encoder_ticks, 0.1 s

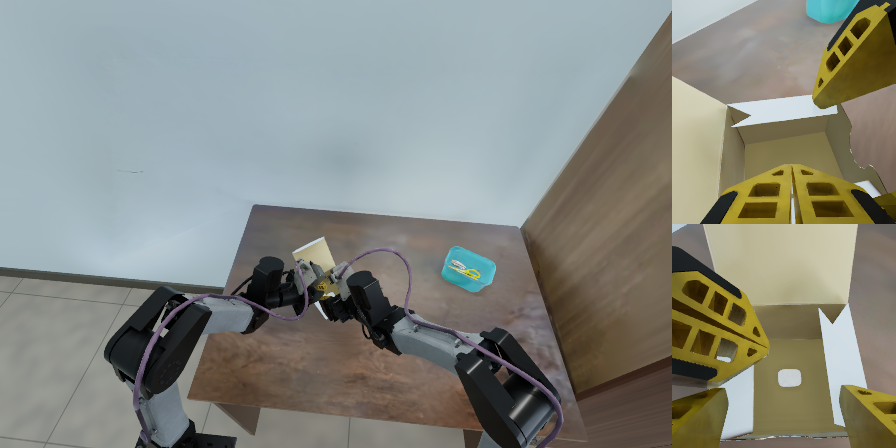R joints 42 105 58 11 1 0, 369 12 80, 61 52 -61, 65 -76 0, 64. L joints -23 107 46 32 32 16, 384 52 75, 48 -77 -42, -85 -52 0, 0. Camera -46 0 864, 64 3 -77, 8 -100 3
2523,3248,2702,2171,2058,2054,64,1787,3265,2567,2411,2409,2234,0

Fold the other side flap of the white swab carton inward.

2520,3251,2697,2176,2053,2051,63,1788,3260,2567,2388,2410,2241,0
